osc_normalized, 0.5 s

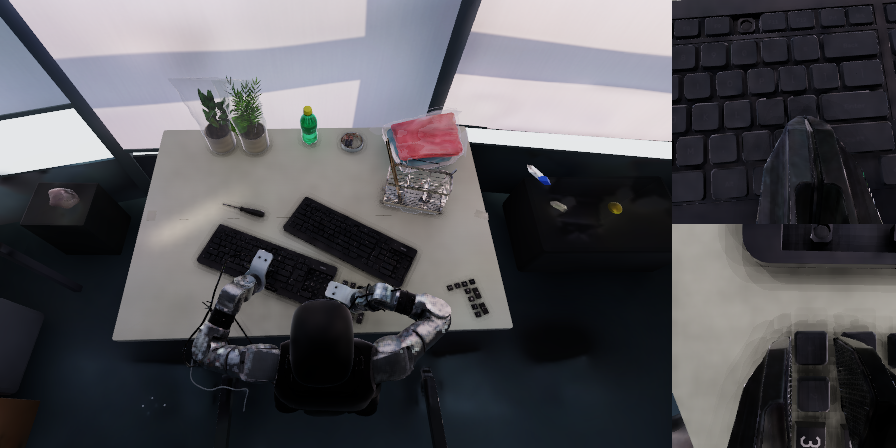R 199 -36 17, 17 49 -86, 94 -34 -1, 21. L 302 170 44, 59 -31 -74, -46 -89 1, 0. Camera -108 -10 1129, 46 -2 -89, -2 -100 1

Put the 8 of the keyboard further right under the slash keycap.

[-0.001, -0.060, 0.178, 0.014, -0.001, -0.007, 0.28, 0.000, 0.000, 0.000, 0.001, 0.004, 0.001, 1.00]
